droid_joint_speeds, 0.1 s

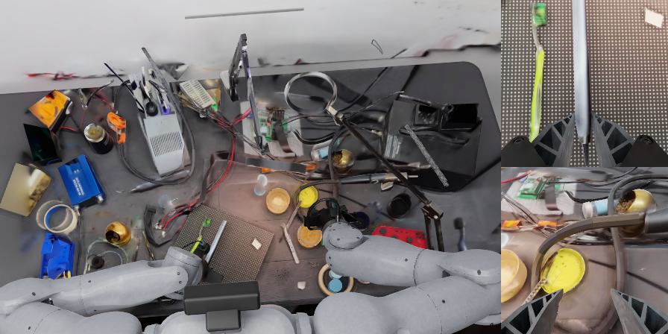R joints -37 -17 -19 -116 89 -10 -42, 373 -269 63, 69 0 -72, 0 -100 0, 45. L joints 57 -38 -6 -130 -105 35 70, 218 78 61, 21 -13 -97, -47 -88 1, 16. Camera -28 -36 1335, 39 -3 -92, -8 -100 0

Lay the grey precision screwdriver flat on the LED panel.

[-0.02, -0.09, 0.00, 0.13, -0.01, -0.02, 0.05, 0.42, 0.04, -0.03, 0.04, 0.09, 0.11, -0.02, -0.09, 1.00]
